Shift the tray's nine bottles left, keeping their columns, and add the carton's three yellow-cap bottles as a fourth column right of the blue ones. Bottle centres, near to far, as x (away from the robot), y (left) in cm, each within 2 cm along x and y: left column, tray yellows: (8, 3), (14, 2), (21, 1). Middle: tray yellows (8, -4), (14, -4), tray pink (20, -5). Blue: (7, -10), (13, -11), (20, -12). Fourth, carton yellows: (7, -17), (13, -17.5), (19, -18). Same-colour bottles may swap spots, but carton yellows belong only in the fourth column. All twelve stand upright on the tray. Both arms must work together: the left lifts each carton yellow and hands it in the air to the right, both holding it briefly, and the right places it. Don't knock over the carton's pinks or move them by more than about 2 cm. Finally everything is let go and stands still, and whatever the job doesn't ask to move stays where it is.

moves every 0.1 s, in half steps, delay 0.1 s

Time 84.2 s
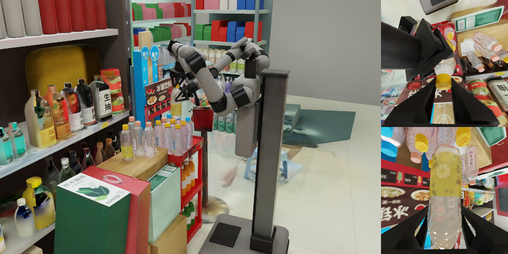C520 R479629715417553484519500402056e586560761 L481611716480597515436499423030e508563628

hold
hold
L500500500500500500523
L500500500500500500523
L500500500500500500517
hold
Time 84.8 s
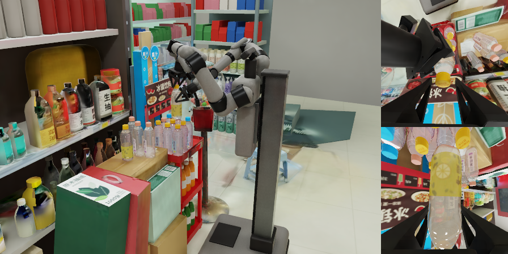C520 R479630715417554484519500402056e586560761 L481610716480597515436499423051e508563628

R498494501
R499496498
R499496498
R499496498 L501482502
R499496498 L500462500
R507496523500504500490 L474452478499498503500
R516498547500506500490 L450460455497496503500
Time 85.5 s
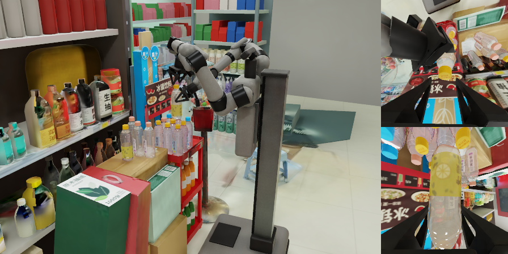C520 R479630716417554485518500402056e589560761 L480603716480597517437501423051e508562627

R531500591500516500490 L422496432496480501500
R541502615501522497490 L408528418498468501500
R544496629500528500490 L401552412498458501500
R541492628501530502490 L400568408497454499500
R540504628500530500490 L405570411497450499500
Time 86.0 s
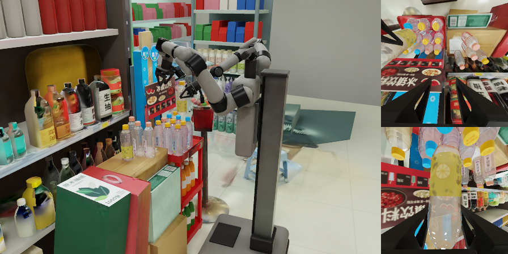C520 R488629741416554501499499400056e602561761 L458608698477597511461501408051e507566620

R539512622502528499490 L406568412496448500500
R531544591502522499490 L408570414496448500500
R523570564502518499490 L409574415496448500500
R509606529499510498490 L409576415498452501500
R506636509499504496490 L411578417498458501500
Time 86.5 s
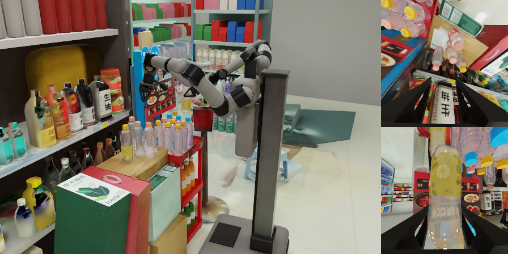C520 R493639761416551517481500402056e605566763 L435625678474597499505500400051e504576614

R502648495 L416582423499468498500
R501648491 L420584426497476499500
R491640495e419584540 L441572448496490500500
R483638494e423594534 L460558464
R480610497 L481530484
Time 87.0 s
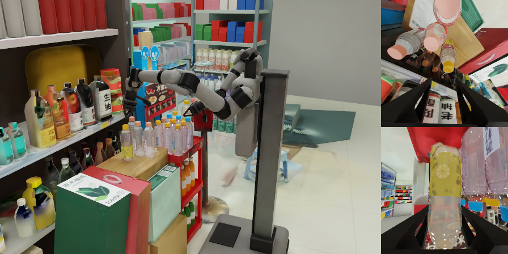C520 R490671761416552516480499402056e587579771 L417641663475597495524502403051e500583615

R488594496 L496514495e498488512
R487556494 L504506500e501482508
R490534497 L503500503
R501520497502500499518 L502500506
R503512501501500497518 L503502503
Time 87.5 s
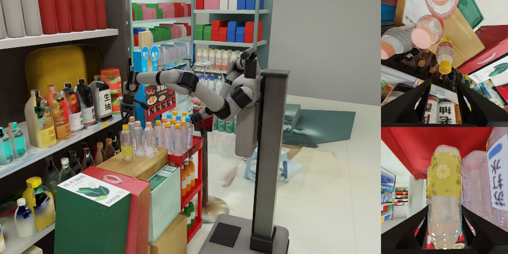C520 R488686760417554516480499402059e578590773 L416643661475597494524500403051e499583617

R500504500500500500514
R504510500
R506512500
R508512499
R506510500
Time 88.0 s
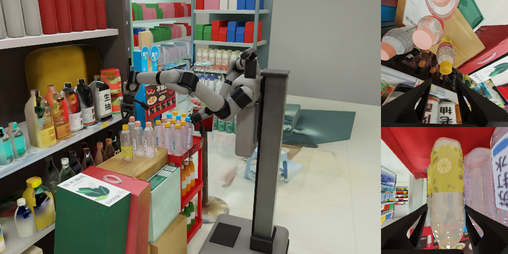C520 R487685761416552517480499402073e581588773 L416643662475597494523500403051e499583617

R506508500
R504506500
R502504499
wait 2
R502502499
R502502499
R525474499 L501516497
R551448499 L502532495
R565406500 L503544490
R551372504 L500550489
R538366498 L500542494500498500490
R537382501e623448463 L499532496500498500490e498498505
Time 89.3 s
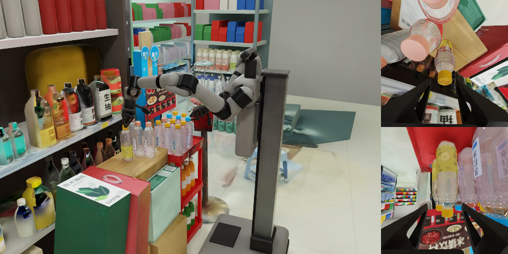C520 R501665759417554516481500402073e595577770 L417652661476597494522499402047e499585616

R522432502e579478478 L497516497500498500471e498492505
R507470506 L495506493498498501478
L496496501501498502488
L496498501501498502489
L496496501501498502489
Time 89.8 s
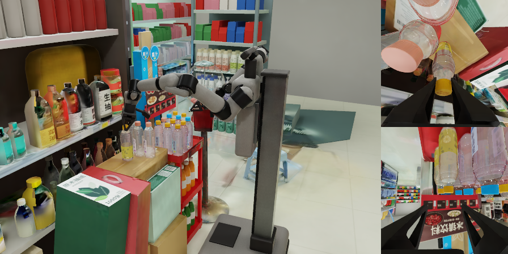C520 R503656760417553517480500402073e607572767 L417655660476597494522499403030e499585617

L494472502
L492446501
L492452501
L489468500
L499492498
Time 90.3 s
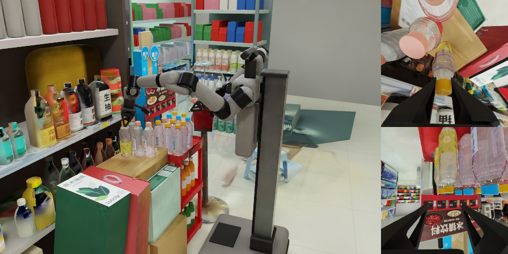C520 R503656759417553517480500402073e607572767 L416648661475597494523500403030e499583617

hold
L501496497
L499496498
hold
hold
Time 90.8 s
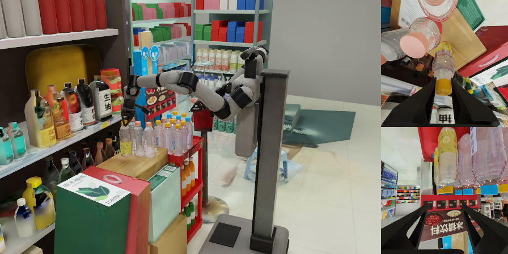C520 R503656759417553517480500402073e608571766 L416649660476597494523499403030e499583617

hold
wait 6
R500474496 L503478497
R503450490 L506458493
R500410483501498502518 L528448472
R498388479503498501518 L550456452
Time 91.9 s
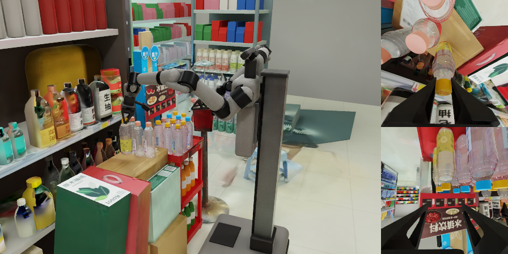C520 R505650756418555515481500402080e613570764 L419642659476597494523499403030e502582612

R484382455502486506510 L574454437
R479396431501476504500 L585444432
R473436403501468502500 L596424460504498505490
R463458388501464502500 L601420488504498505490
R462486382500464500500 L604420517504500505490
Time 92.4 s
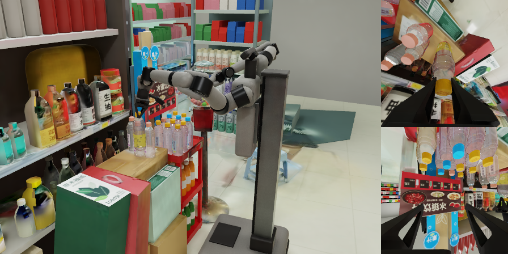C520 R500629738415553500501501400089e617566759 L442629647477597492523497403030e515582591

R462494382500466500500 L607426537505504502490
R472502406499478498500 L596440563503518503490
R477496430500486500500e444478499 L584450583501532502490
R487498466e468478489 L565470606501544502490e498410539
R491494493 L553482623501552502490e493388565
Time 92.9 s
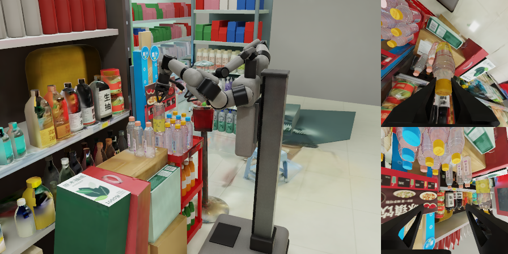C520 R495630717418555483520500402089e605563762 L465615664475597500503501400030e520578590

R490488506 L544490629498556501490
R493494505 L538494631498558501490
R495496504 L536500630498556501490
R495496504 L540508628497556497490
R497496503e497488488 L537510621497548497490
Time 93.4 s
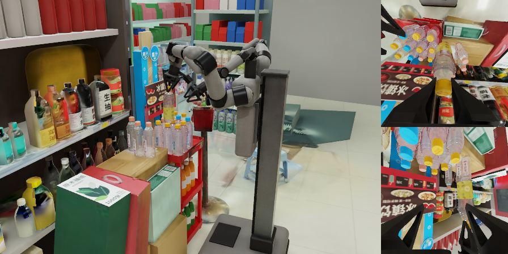C520 R494629717417554484519501402089e603561761 L475611696477597512454500411030e517559611

R496498501e497486486 L533508616497540499490
L524510589497528499490
L517510566499516498490e479512556
L507510529499506498490e483518522
L501508508
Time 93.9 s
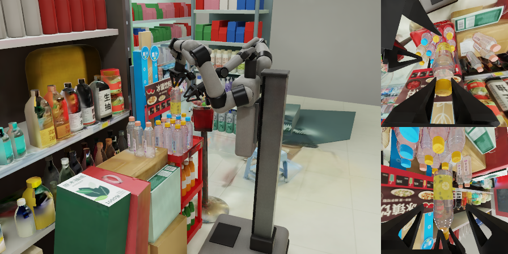C520 R494629718417554484519501402089e603560760 L481611717480597516436499423030e512556629

L499508496
L497506499
L497506499
L497506499
L497504499
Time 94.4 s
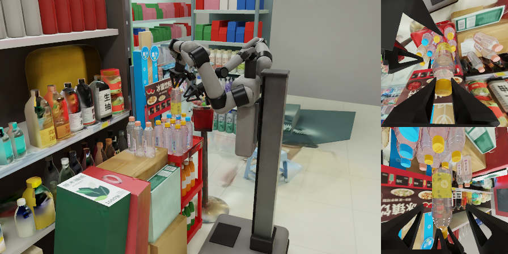C520 R494629718417553484519501402089e602560760 L481612716480597515436499423030e511557629

hold
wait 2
R480498499
R461498498
R436494495
R431502493
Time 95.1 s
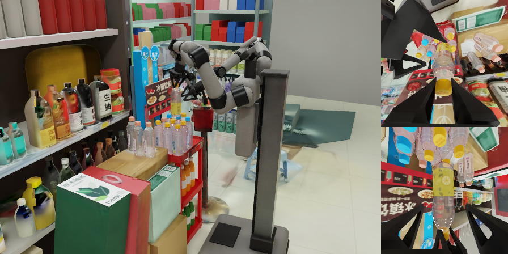C520 R487627718417553484520501402089e597559760 L481612716480597515436499423030e511557629

R442506495499502498495
R457506493499500498495
R478506498499500498460
R491502499500500500462
R500502500500502500476
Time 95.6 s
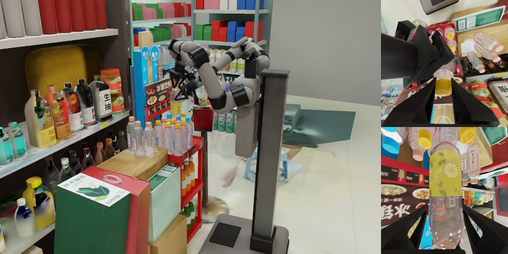C520 R478627716417553483520501402057e586559761 L481612716481597516436500423030e511557629

R501502502500502500491
R501504502500502500491
R501502502500502500491
R501502502
R501502504
hold
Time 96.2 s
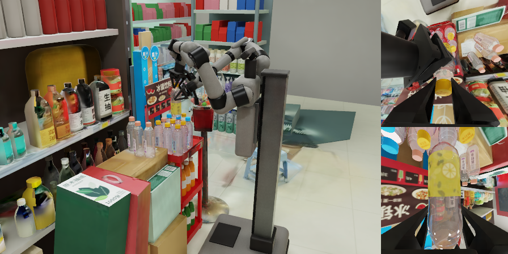C520 R478628716417553484519500402056e586560761 L481612716481597515436500423030e511557629

hold
L500500500500500500523
L502500499500500500523
L502500499500500500517
R496492495 L502504499
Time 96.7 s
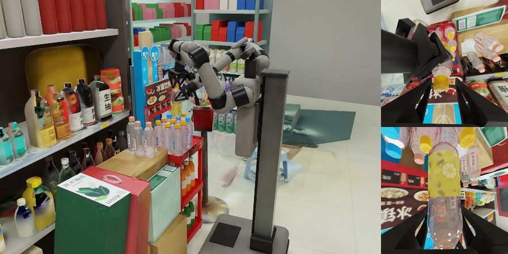C520 R478630718418555485518499402056e586560761 L480611716480597516437500423051e511557629

R495490493 L502504499
R495490493 L502504499
R496490495
R496492495 L500482500
R499496496 L500462500
R515496518500502500490 L495450476500494500500
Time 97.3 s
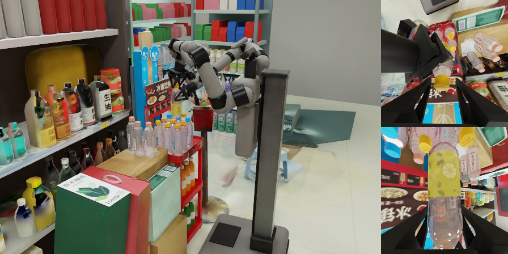C520 R478629717417554484519500402056e589560761 L480608716481597516437500423051e512557627

R532496539500506500490 L491454450501486502500
R560500575500516500490 L485482413500470500500e515510417
R578504594501522497490 L482502393502456499500e516526393
R587502606499528498490 L480512390504454499500
R585492606501530502490 L479510392504456499500
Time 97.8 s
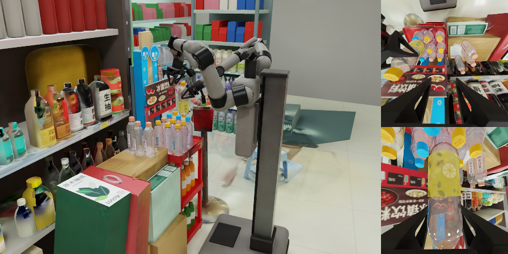C520 R492629734416555496504500400056e605561760 L476606695477597508460498408051e516558613

R582500599501530502490 L486500420503474501500
R577512592500528500490 L487500440503490501500
R558546565500522500490 L493500471
R540572542500516500490 L497500486
R519610516499510498490 Le512482502
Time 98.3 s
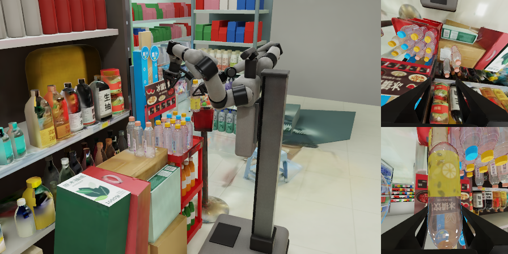C520 R507634753416552514484501401056e621567757 L474606683476597508472501404051e519564600

R509636505499506496490 Le512478504
R504650494497502493490e395532567 L501498504
R506652487497500493490e396558569 L502498506
R497650493
R495656493497500493490
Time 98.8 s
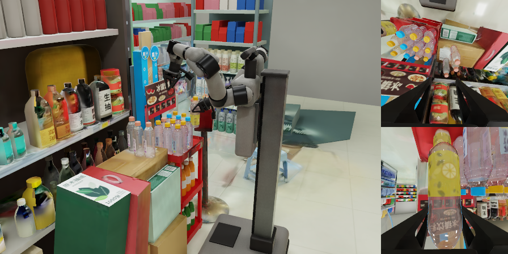C520 R506665755416552518479500402056e603575768 L474606683475597507471500404051e520562600

R484618487498496494490
R478584487e447572523 Le508486503
R490556491e478554515 Le510484503
R507550497
R516536498500502496518
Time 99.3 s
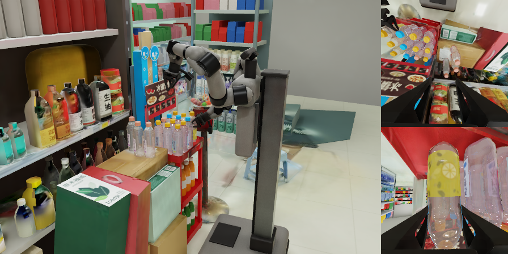C520 R502684754417553516481499402056e588588774 L474606683476597507472500404051e521560601

R507514497499502498518
R504504494500498500514
R510512494
R510512494
R512512493
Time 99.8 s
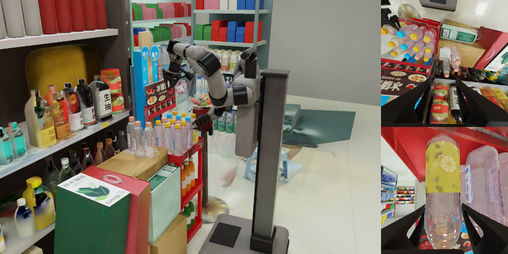C520 R501684755416552517480500402072e588589774 L474606683476597507471500404051e521560601

R509510494
R507510497
R506508498
R504504499
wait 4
R524476501
R548452503
R566418504
R561392508
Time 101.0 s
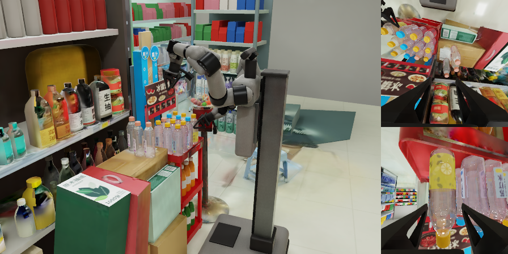C520 R511679753418555516481500402072e597584772 L474606683476597507471500404051e521560601

R548398507
R534418510e608460451
R513454506e562484471
R507484506
R506508500
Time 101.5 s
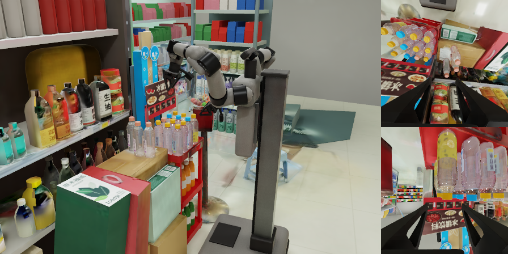C520 R518662754416552517481501402072e617573764 L474606683476597507471500404051e521560601

R502504499
hold
hold
hold
hold
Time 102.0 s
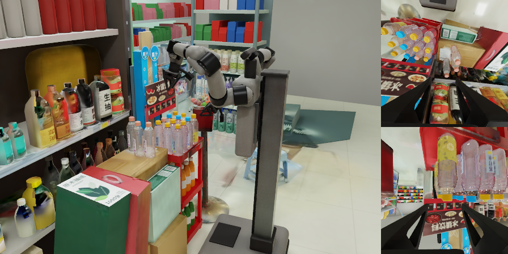C520 R518662754416552517481500402072e616573764 L474606683476597507471500404051e521560601

hold
hold
hold
hold
hold
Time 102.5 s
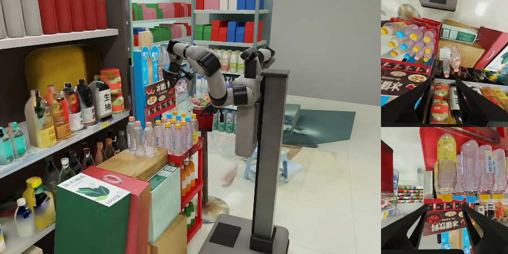C520 R518662754416552516481500402072e616573764 L474606683476597507471500404051e521560601

hold
hold
hold
hold
hold
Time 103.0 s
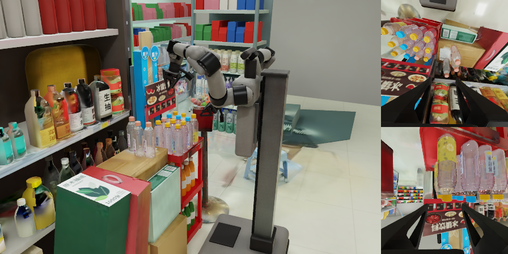C520 R518663754416552516481500402072e616573764 L474606683476597507471500404051e521560601

done
